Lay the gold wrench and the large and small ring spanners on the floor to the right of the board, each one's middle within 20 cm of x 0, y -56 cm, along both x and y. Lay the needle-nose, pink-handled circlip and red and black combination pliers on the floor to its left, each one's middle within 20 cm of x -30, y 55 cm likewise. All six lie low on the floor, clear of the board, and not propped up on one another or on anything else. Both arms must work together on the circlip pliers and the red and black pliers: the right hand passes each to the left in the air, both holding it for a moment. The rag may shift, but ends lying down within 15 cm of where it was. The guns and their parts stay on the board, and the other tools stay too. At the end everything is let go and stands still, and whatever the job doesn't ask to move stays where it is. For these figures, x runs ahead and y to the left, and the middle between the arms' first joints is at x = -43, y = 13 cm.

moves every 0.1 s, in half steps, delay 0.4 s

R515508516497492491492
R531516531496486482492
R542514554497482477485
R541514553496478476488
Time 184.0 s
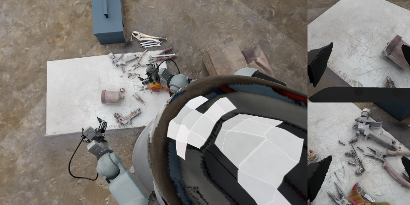C580 R481766345431558544554500584092e607686274 L416739265448560561576498565093e514681150

R545518557496478476483
R546520556496480476488
R548522554496480473483
R545522551495478474488e499466599
R545522554495478474482e492462600
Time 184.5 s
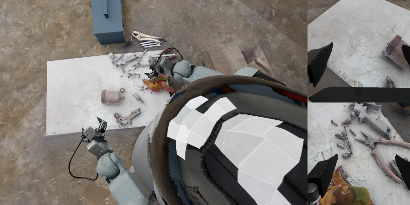C580 R490771353437571530540496592076e610683287 L416739265448560561576498565093e514681150

R550524554496478473487
R549524553496478473483
R549524553496478473488
R529514536499488484492
R527512533499490487488
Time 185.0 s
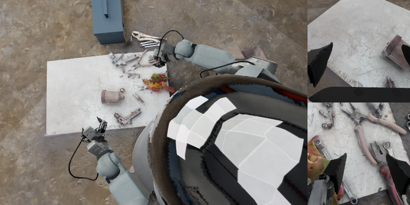C580 R503777366452587513517495598049e610675312 L416739265448560561576498565093e514681150

R529518524494486483489
R529512538499488484492
R517508526499494490500
R515508516497494491491
R515508516499494493491
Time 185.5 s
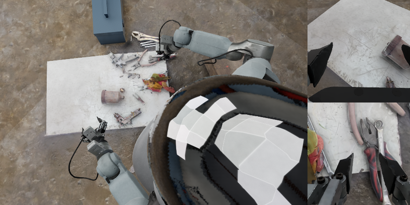C580 R511781374465594504502497600033e605670325 L416739265448560561576498565093e514681150

R515506519499494493493
R514506514499496493500
R510504516500496494500
R511504511500496494500
R510504513500496494500
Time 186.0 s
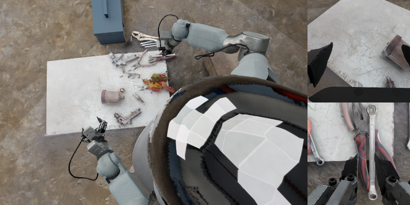C580 R517784379474597499494499600020e599668331 L416739265448560561576498565093e514681150

R507504510499496496500
R503502506
hold
hold
hold
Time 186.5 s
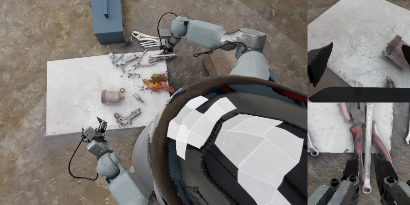C580 R519784382479598498491500600019e597667334 L416739265448560561576498565093e514681150

R494518503
R491536506
R494542503
R500536506
R500528506
R500518506
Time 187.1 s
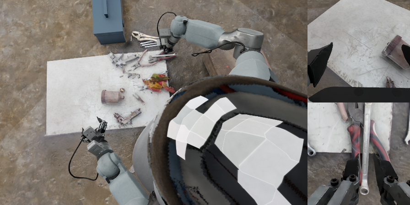C580 R518788383479598498490500600019e594668334 L416739265448560561576498565093e514681150

R500516503
R500516503
R499516501
R500514503
R500514503
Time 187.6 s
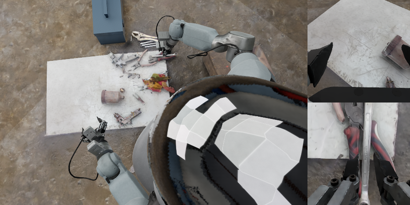C580 R517794383479598498491500600019e588671333 L416739265448560561576498565093e514681150

R501514501
R500508503500502500481
R500502503501502499481
R500500503501500499488
R500500503501500501489
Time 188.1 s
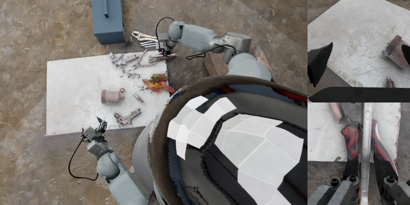C580 R517798383479598498491500600019e586673333 L416739265448560561576498565093e514681150

R500500503501500501489
hold
hold
hold
hold
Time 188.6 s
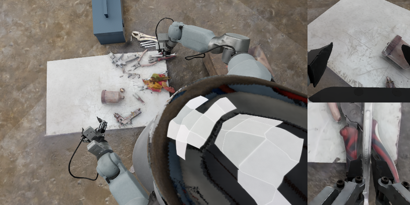C580 R517799384479598498491500600012e586673333 L416739265448560561576498565093e514681150

R501480504
R503462509
R515456516499508501490
R528458517499516501490
R546472522501522501490
R552480525501526504490
R559492523500526503490
R563500527500524500490
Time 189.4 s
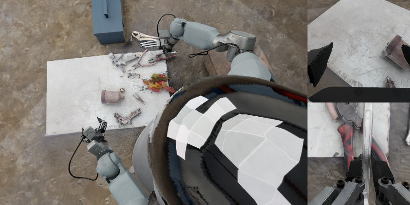C580 R521791387479598499498500600012e591670333 L416739265448560561576498565093e514681150

R562504526499524501490
R563506527500526503490
R566506530501528501490
R565506526500528500490
R565506526499526501490
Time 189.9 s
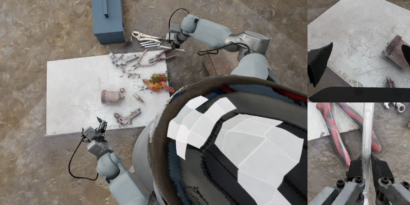C580 R535789393477597505520500598012e601668330 L416739265448560561576498565093e514681150

R563506527500526503490
R566506530501526501490
R562506526501526501490
R538506516500516500490
R528516509499512501490e497498506
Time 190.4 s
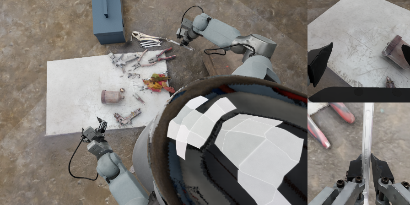C580 R551790401477597511544500590012e605668327 L416739265448560561576498565093e514681150

R524524510500514503490e490502507
R532526513500512500490
R517516506500508500490
R503516500
R497518500
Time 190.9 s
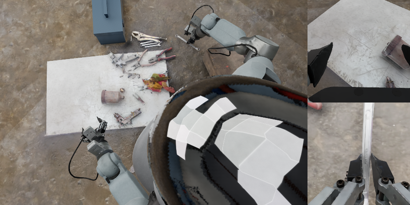C580 R562794406478596516558500582012e606669326 L416739265448560561576498565093e514681150

R500518500
R499516499
R497516500
R496516499
R497514500
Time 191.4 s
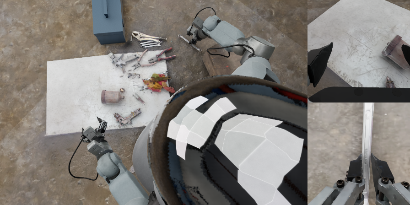C580 R564798407479596517561499579012e603670326 L416739265448560561576498565093e514681150

R499510499
R497504500
hold
R496500499
R494500497
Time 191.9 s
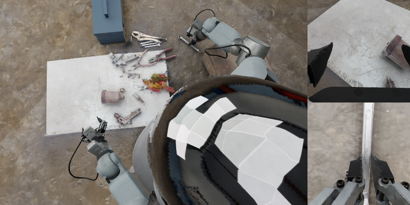C580 R565802407479596517561499579012e600672327 L416739265448560561576498565093e514681150

R496500499
R496500499
hold
hold
hold
R500500500500498500514
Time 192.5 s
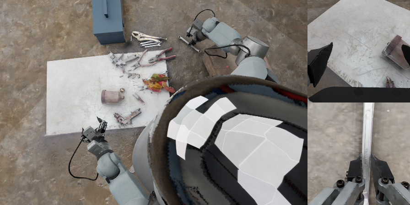C580 R564802407479596517561500579012e600672327 L416739265448560561576498565093e514681150

R500500500500500500513
R500500500500500500511
hold
hold
hold
hold
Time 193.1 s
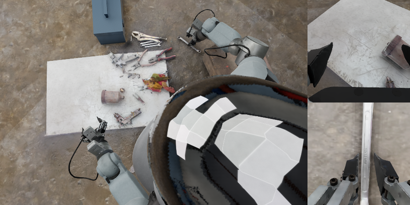C580 R564802407479596516560500580021e600672327 L416739265448560561576498565093e514681150

R500476500
R501454499
R494440491500496500500
R485438479499494501500
R471456459497482503500
R464474446497470503500
R462492436496468501500
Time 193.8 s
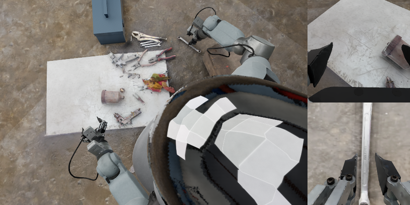C580 R564794406479596516560500580024e606668326 L416739265448560561576498565093e514681150

R465500433496470501500
R464502435494472503500e513480510
R467502435494472503500e510480513
R468500436496472501500
R462500436496472501500
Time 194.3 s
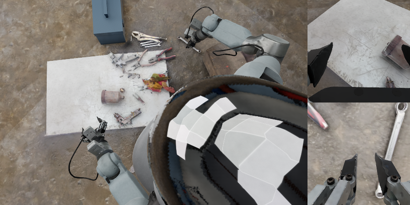C580 R557788395474596509544503590024e614663325 L416739265448560561576498565093e514681150

R464502435494472503500
R465500436494472503500
R464498440496472501505
R461498437497472503505
R461498437496472504500
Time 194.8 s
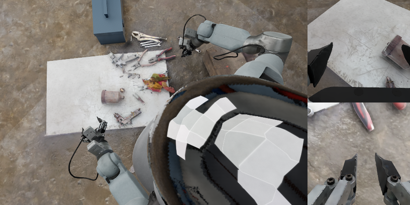C580 R547789376471596496517509598024e616660327 L416739265448560561576498565093e514681150

R464500437494472503500
R476500464499484501500
R476500467499486501500
R479500464499484501500
R473498462497484503500
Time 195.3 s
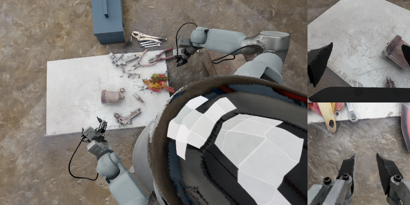C580 R538789360472595485492513599028e614660328 L416739265448560561576498565093e514681150

R483500474496490501500
R487500481499492501500
R490500484500492500500
R487500481499492501500
R487500484499494501500
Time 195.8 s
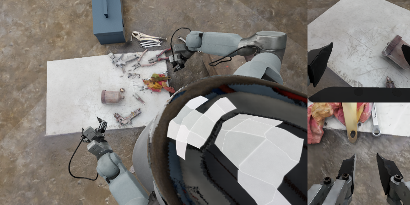C580 R533788352473594480480515597028e613661329 L416739265448560561576498565093e514681150

R492500486499494501500
R492500486499494501500
R490500487500494500500
R490500487
R493498493
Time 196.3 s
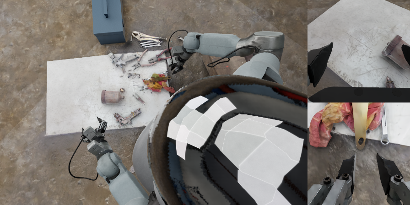C580 R531789349474594478474516595028e612661329 L416739265448560561576498565093e514681150

hold
hold
hold
R496518499500498500500
R493534496
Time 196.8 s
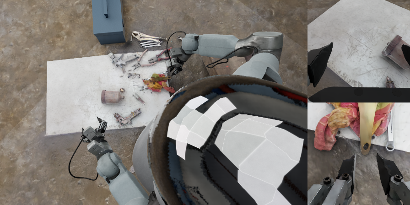C580 R530789346474594476471516594028e610662329 L416739265448560561576498565093e514681150

R493538490
R494534494
R496526499
R497516500
R497514500
R496514499
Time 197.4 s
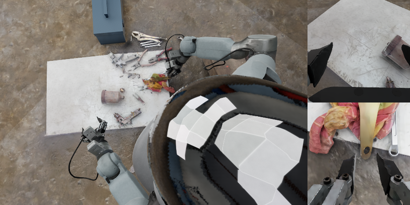C580 R528794345474594476470516594028e608666328 L416739265448560561576498565093e514681150

R496514496
R497514497
R496514499
R496512499
R497506500500500500472
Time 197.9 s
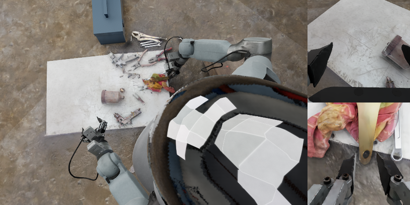C580 R527799344474594476470516594028e605669327 L416739265448560561576498565093e514681150

R499502501500500500472
R499502501500500500481
R500502500500500500481
R499500499500500500481
hold
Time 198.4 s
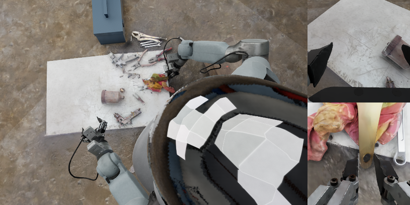C580 R527801344474594476470516594020e603670326 L416739265448560561576498565093e514681150

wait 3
R504482501
R508464503
R521456519500508497490
R528458529503518494490
R538470541504524493490
R542478546503528492490
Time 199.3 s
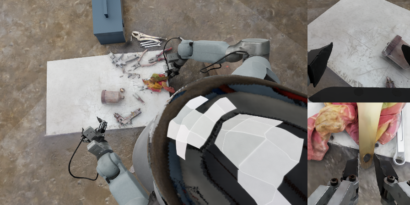C580 R527798344475594476471516594020e605668327 L416739265448560561576498565093e514681150

R548490551504530490490
R546496553504528490490
R549500550504528490490
R550502554504530490490
R552502553503530489490
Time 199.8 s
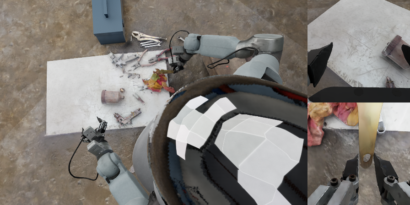C580 R537791354477596484493515599020e612663327 L416739265448560561576498565093e514681150

R549502553504530490490
R546502553504530490490
R549504550504528490490e500494506
R548502554504528490490e498494510
R553500557504528487490
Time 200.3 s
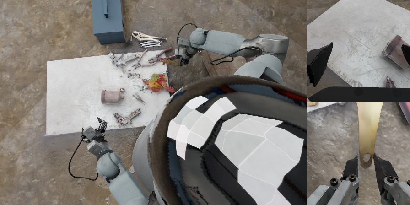C580 R549792367483598492521511597020e615662326 L416739265448560561576498565093e514681150

R548500557504530490490
R546502556504530490490
R536500537503516492490
R529512527504510493490
R522522526503514494490
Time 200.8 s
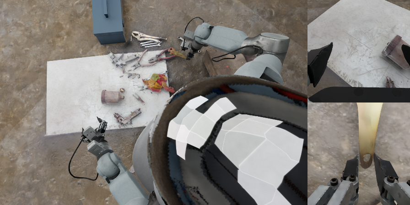C580 R560793377490599498544506590020e614661327 L416739265448560561576498565093e514681150

R522522523501514496490e477508511
R515510519501508496490
R508512511
R500518506
R501518501
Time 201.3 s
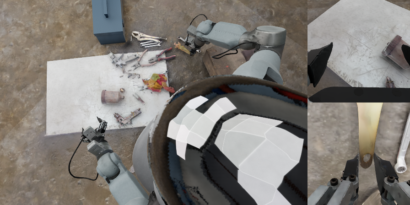C580 R567796386496600501559501581020e610659332 L416739265448560561576498565093e514681150

R504514504e487494513
R503514506e486492517
R507512510
R506512509
R500510503
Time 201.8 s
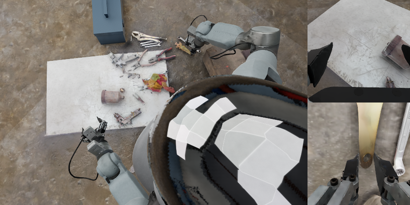C580 R568800386497600501560501580020e607661333 L416739265448560561576498565093e514681150

R500504503
R500498506e499492507
R499498504
R503498506
R500498506
